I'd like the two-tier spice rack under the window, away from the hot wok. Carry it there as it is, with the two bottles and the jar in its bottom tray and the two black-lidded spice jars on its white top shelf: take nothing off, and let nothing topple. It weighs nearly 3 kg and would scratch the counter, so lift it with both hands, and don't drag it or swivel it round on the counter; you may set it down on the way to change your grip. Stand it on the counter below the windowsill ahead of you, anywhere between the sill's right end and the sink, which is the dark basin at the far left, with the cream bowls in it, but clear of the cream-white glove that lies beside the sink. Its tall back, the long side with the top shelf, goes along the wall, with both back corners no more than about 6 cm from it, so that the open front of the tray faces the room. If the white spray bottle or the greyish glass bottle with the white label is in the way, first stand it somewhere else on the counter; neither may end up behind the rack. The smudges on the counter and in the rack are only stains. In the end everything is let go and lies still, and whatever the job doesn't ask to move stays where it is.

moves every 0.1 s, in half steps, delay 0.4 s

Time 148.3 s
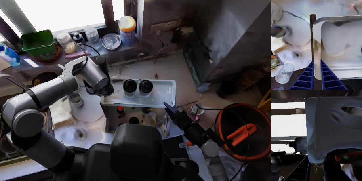C568 R537723321437500578500600500027e600725204 L460723329501599511600499496016e419633278

R454500575500490500490 L455502546500488500490
R455498579502490498490 L455502548500488498490
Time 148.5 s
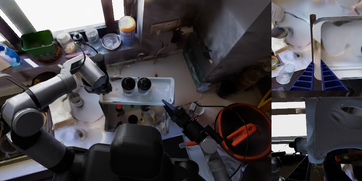C568 R535722325436500577500600500027e603725210 L458723331501599511600499498016e418634279

R455498579502490498490 L456504550500490498490
R455498579502490498490 L456504550500490498490
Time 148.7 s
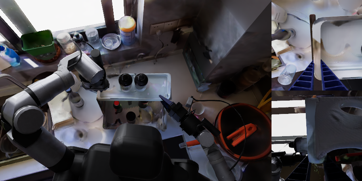C568 R531723332434500575500600500027e607726220 L454723336500599511600500501016e418635281

R455500579500490500490 L456502550500490500490
R455500579500490500490 L458502550500488500490
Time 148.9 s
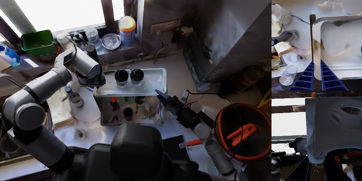C568 R526723339431500573500600499027e608726231 L449723340499599511600500504016e417637283

R455498581502490500490 L458502552500488500490
R455496581502490498490 L458502552500490498490
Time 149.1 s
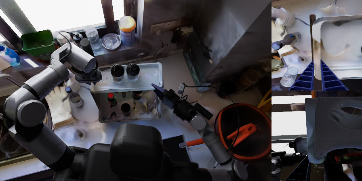C568 R522723347429500570500600499027e607727242 L445723346499599511600500508016e417639285

R455496581502490498490 L460502551500490498490
R455496579502490498490 L460502551500490500490
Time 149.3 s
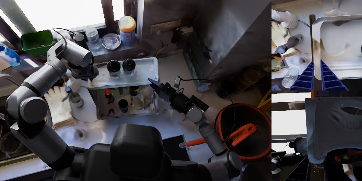C568 R517723355426500567500600499027e604728252 L440723350499599511599500511016e417641287

R457498578500492500490 L462500553502490500490
R461496570500492500490 L466500548502490498490
